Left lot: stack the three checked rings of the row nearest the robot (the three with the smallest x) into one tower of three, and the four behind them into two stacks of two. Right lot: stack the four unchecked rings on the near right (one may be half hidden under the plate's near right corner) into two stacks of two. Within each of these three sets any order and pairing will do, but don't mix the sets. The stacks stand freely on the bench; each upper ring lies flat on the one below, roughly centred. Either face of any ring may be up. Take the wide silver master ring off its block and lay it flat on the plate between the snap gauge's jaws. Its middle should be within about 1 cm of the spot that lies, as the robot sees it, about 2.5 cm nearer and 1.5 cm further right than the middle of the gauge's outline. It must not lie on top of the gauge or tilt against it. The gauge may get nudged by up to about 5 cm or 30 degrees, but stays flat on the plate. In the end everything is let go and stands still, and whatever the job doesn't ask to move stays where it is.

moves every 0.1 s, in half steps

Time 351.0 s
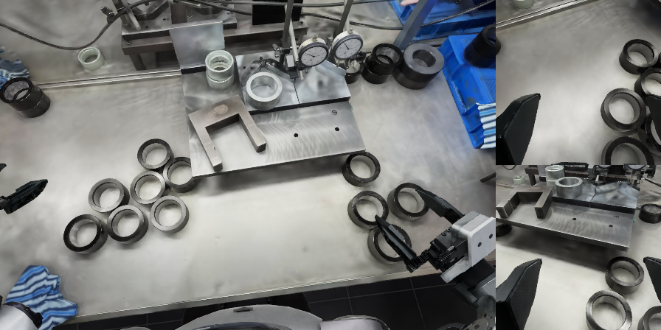C567 R558616280451529583587502550081e570633219 L404621295531559574593496464082e418613233

R508514496492502496495
R518526495482502491495
R537550490469504482485
R549564486459506474488
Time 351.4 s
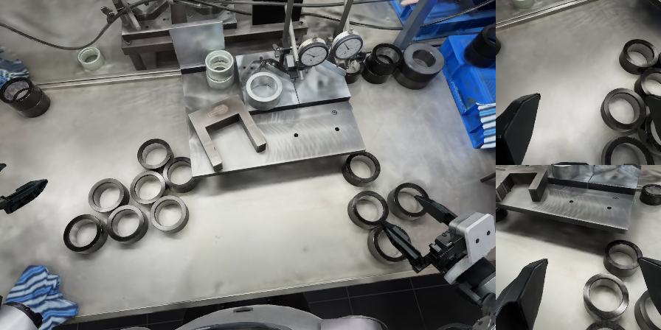C567 R562622279454542579587504549069e571629216 L404621295531559574593496464082e418613233

R557576483451508470481
R559578483449506470487
R561576483451506470482
R561574483453508472489
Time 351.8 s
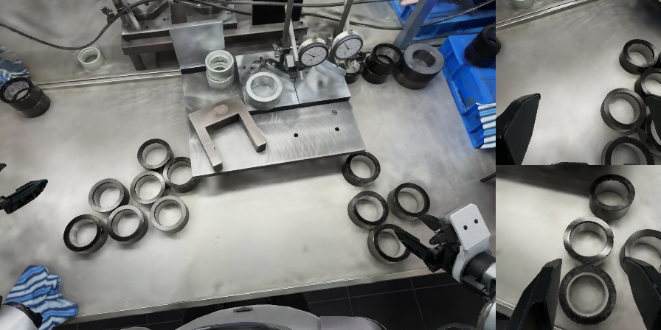C567 R571636276466570562589504545046e574620211 L404621295531559574593496464082e418613233

R551562486461506474487
R545552488467506478493
R532534492479504483494
R526522493485504487500
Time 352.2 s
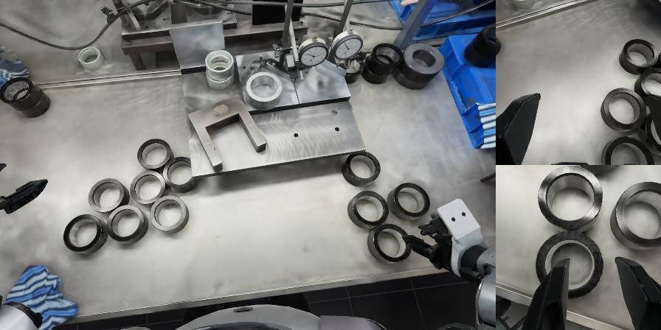C567 R577645274475584548591503542035e576615213 L404621295531559574593496464082e418613233

R516508497494502492500
R512500499498502494500
R508496500
R508496500
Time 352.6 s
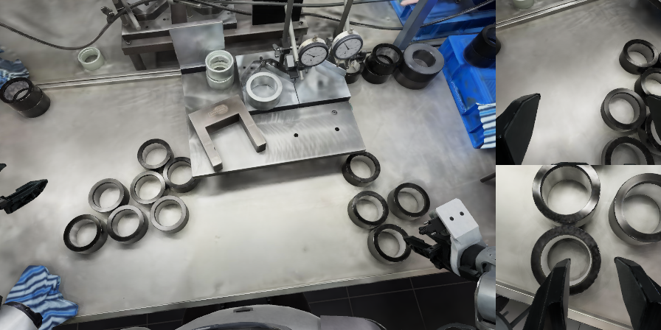C567 R578646273476585546591502542035e576615213 L404621295531559574593496464082e418613233

R508496500
R508496500
R506496500
R508496500
R508494500
R506494500
R508494500
R508494500
R508494500
R508512502502502494500
R510530504502502494500
R506552506500502494500
R504560510500500494500
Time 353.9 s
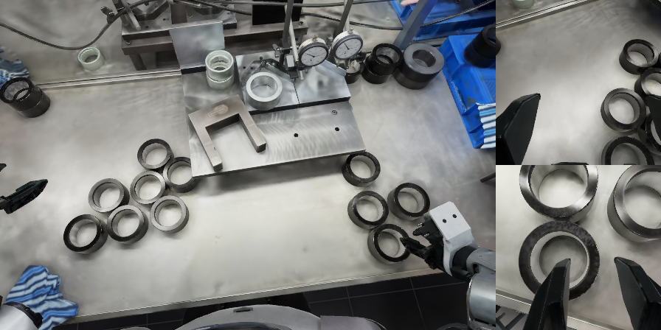C567 R579652274479586547591501541035e575618213 L404621295531559574593496464082e418613233

R501558512
R499550514
R497536512500500496493
R500526510500500496493
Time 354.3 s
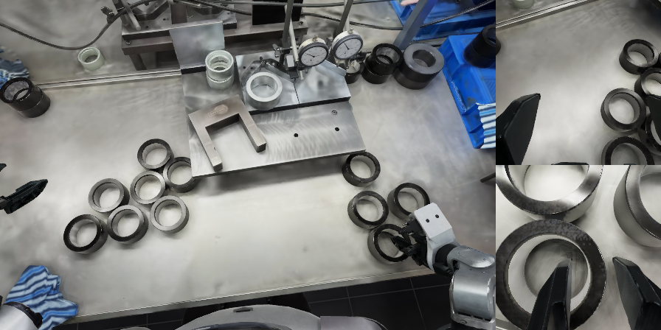C567 R578661276480586546591500540030e574622214 L404621295531559574593496464082e418613233

R500514506502500498468
R502504504502500498471
R504500502502500498484
R504498502500500498485
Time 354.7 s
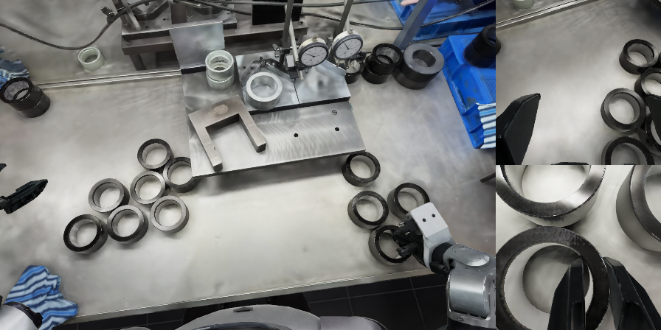C567 R578662276479586547591500541015e574622214 L404621295531559574593496464082e418613233

R502474508504498496485
R501450512506498496485
R499414512506498496490
R495390514508496498490
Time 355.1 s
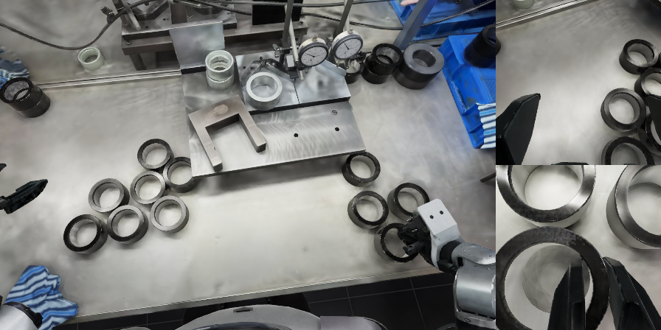C567 R579654277481586546591498540015e575619216 L404621295531559574593496464082e418613233

R510404533508504500490
R525428553508514500490
R547464574508526500490
R554490583506530500490
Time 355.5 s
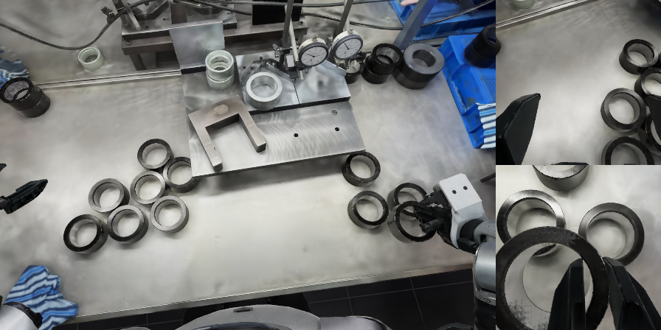C567 R584644286486585551595497532015e578614224 L404621295531559574593496464082e418613233

R551508572502528504490
R545510562500524502490
R532506544500516500490
R520500533502510498490
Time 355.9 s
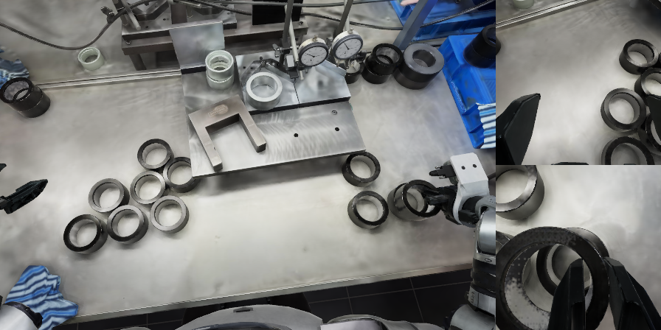C567 R591648295492585551598499517015e579614234 L404621295531559574593496464082e418613233

R509492520
R501484516506498498490
R497478514508496498490
R497476516508496498490
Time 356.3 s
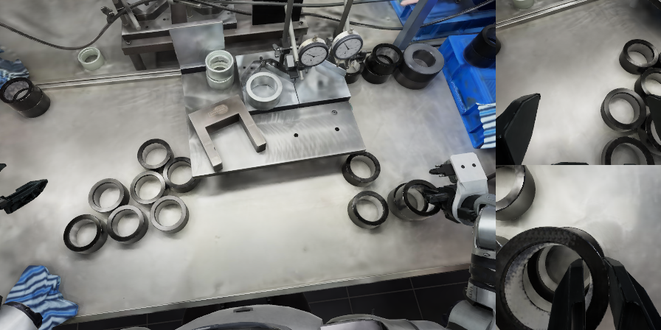C567 R592649295493586550599500515015e579614235 L404621295531559574593496464082e418613233

R497476516508496498490
R497476516508496498490
R495474516508494496490
R495474516508494496490
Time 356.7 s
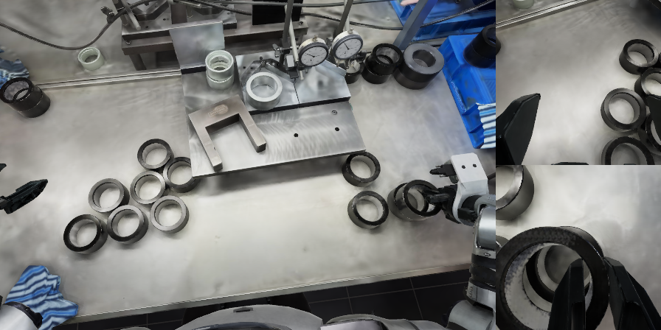C567 R592650295493586550599500515015e579614235 L404621295531559574593496464082e418613233

R495474516508494496490
R495474516508496498490
R495474516508496496490
R495474516508496496490
R495474516508494496490
R495474516508494498490
R495474516508494498490
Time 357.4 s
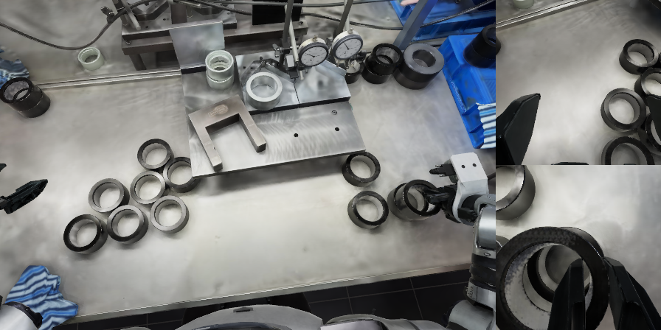C567 R592649295492586550599500515015e579614235 L404621295531559574593496464082e418613233

R495476516508496498490
R495476516508496496490
R495476516508496496490
R495476516508496498490
